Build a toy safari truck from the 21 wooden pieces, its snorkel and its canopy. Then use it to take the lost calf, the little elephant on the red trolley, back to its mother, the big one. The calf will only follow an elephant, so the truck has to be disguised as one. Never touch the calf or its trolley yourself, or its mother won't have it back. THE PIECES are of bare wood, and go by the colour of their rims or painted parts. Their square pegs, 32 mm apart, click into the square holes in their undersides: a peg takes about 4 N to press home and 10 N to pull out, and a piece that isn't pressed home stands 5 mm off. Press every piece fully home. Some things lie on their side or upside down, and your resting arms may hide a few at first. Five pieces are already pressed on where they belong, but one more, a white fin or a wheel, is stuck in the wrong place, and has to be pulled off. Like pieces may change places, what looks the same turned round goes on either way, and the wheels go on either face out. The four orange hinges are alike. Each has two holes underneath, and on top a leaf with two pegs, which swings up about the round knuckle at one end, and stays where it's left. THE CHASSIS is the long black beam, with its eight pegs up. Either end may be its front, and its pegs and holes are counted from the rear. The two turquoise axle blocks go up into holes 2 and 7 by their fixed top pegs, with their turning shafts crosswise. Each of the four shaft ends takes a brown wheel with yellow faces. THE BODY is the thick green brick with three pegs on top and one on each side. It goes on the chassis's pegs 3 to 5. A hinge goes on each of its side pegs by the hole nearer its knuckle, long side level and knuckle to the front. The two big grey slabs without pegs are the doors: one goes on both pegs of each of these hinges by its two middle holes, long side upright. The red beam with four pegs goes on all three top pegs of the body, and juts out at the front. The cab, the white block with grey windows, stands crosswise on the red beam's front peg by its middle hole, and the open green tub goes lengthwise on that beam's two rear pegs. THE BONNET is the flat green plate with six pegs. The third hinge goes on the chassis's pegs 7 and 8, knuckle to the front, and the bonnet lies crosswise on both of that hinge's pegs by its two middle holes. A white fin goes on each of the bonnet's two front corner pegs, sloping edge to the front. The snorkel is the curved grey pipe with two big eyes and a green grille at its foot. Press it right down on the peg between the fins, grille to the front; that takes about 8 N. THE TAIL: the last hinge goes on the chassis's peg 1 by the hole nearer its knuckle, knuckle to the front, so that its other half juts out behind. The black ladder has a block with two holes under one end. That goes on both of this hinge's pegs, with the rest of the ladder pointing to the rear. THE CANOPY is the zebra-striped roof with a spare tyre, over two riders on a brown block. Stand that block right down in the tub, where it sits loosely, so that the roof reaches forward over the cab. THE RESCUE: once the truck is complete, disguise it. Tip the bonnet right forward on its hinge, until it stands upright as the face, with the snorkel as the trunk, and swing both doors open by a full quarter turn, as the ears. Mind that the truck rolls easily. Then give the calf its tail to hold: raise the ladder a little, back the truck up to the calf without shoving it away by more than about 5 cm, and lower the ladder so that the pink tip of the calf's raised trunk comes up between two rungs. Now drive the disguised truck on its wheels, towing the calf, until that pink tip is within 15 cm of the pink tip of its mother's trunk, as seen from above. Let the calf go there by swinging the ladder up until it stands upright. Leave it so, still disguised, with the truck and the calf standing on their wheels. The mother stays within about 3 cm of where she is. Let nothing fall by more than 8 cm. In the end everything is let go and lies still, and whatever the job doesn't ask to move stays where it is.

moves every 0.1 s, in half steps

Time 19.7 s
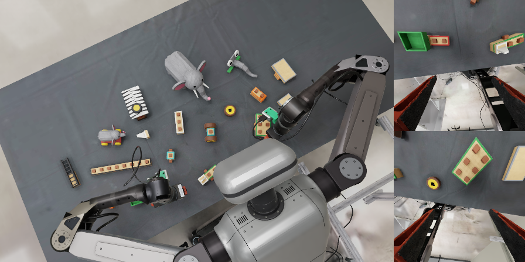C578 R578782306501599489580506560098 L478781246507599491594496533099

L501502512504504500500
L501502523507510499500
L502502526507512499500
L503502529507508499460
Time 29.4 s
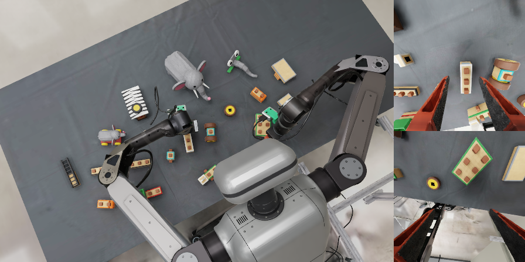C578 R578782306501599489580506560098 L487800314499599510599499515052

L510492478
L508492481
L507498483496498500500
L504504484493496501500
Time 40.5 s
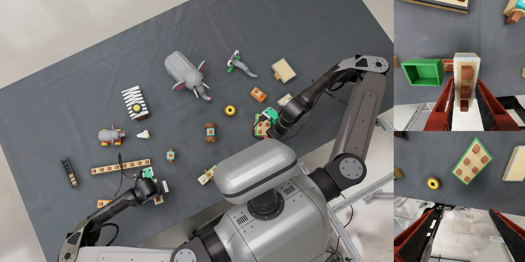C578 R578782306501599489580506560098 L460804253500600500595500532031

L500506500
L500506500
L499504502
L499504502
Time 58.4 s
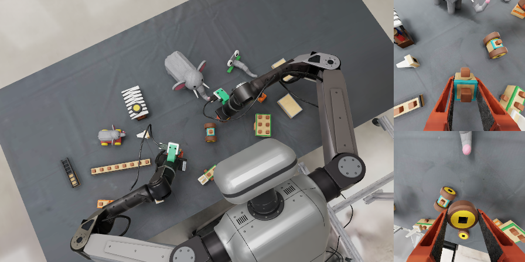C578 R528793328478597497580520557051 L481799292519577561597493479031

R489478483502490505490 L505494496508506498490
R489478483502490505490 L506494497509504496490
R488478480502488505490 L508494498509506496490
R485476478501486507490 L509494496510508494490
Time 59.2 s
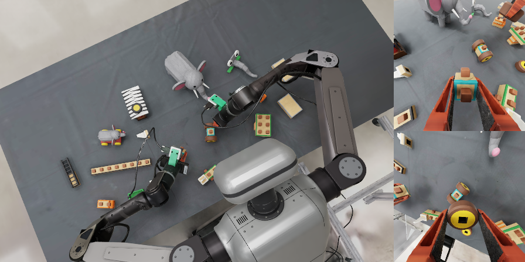C578 R523787321471596494569525568051 L485797292529567568594490469031

R486480479502488505490 L506494497509504496490
R485478474502486505490 L506496497509504496490
R485476474501486507490 L507496499510506494490
R485476474501484507490 L506498497510506494490
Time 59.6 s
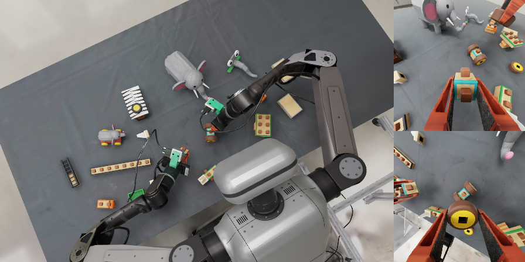C578 R520784316468594491561527574051 L488795292536559572592489463031

R488480480502486505490 L502498496509502496490
R488482480500488504490 L504496497508502498490
R485480476500488504490 L510496498510502498490
R485480474502486505490 L512496499513502498490
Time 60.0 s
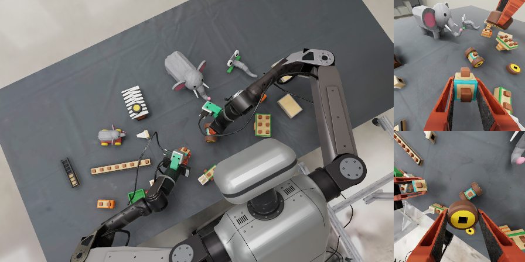C578 R518781312466593489554529579051 L490794292538553576591491460031

R485478474502486505490 L513496498511504497490
R485480474502486505490 L512494499511504497490
R485480476502486505490 L509496500511502497490
R486482475500486504490 L511498497511500501490
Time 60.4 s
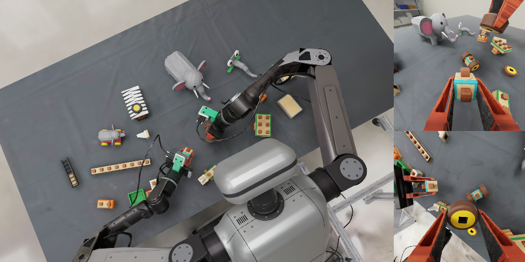C578 R515778308464592486546531583051 L492793292541546579590493457031

R485484474500486504490 L511496497512500504490
R483484473500488504490 L513494498512500504490
R483484473500488504490 L516494500512500502490
R484484475502486505490 L519494499512500502490
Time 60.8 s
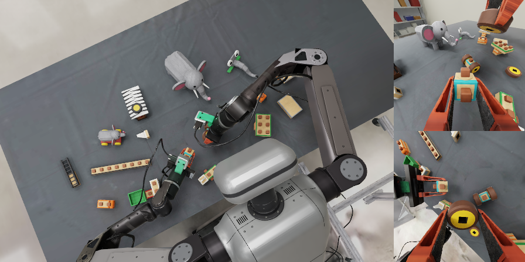C578 R512776303462591483538532587051 L494793291539540583590500457031

R486486479500488504490 L517494498510502503490
R486490479498490504490 L514494499511502506490
R486492479498490504490 L512494499512502507490
R485494481498492504490 L513494498511502506490
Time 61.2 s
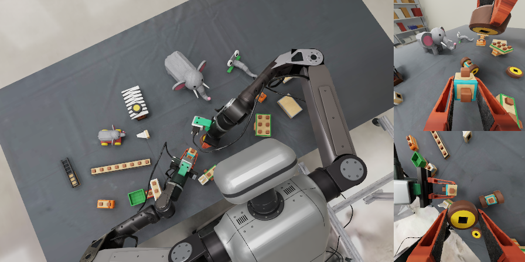C578 R509775299461589479530534589051 L496792291539535585590506456031

R487494482499492502490 L510496498508502506490
R489496483499492502490 L509496500508502506490
R489496483497494501490 L509496500509502505490
R492496489 L507496499505500503490
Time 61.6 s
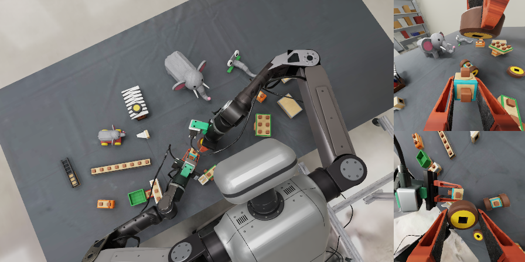C578 R507774296461589476526536590051 L498791291539532586589512456031

R493500492497498501490 L504498500504500505490
R493504492497498501490 L502498501504502505490
R495506493497498501490 L502498501504502505490
R495508493496498500490 L503498499504502505490
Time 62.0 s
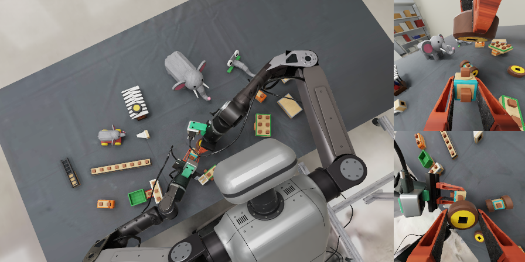C578 R506775295460588474524537590051 L499791291539531587588517455031

R495508493 L503498499505500503490
R495506493496498500490 L503498499505500503490
R498504492 L502500501503502504490
R498506495
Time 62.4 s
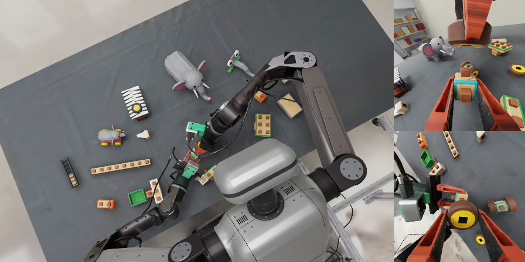C578 R505776294460587472523539589051 L499791291539529588587520455031

R498506495 L500500500504502502490
R497504496
R499504497
R498504499
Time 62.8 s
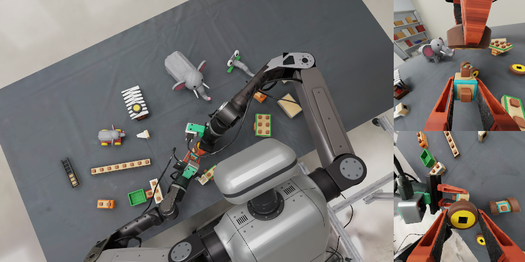C578 R504776293461587471523540589051 L499791291539528588586522455031

R499504497
R498504499
R498506499
R498506499
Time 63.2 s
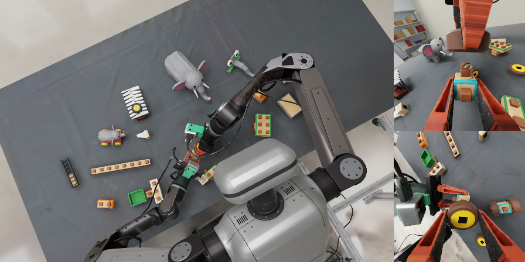C578 R504777293460587471523540589051 L499791291539528588586521455031

R499506497
R499506497
R498506499
R500506500
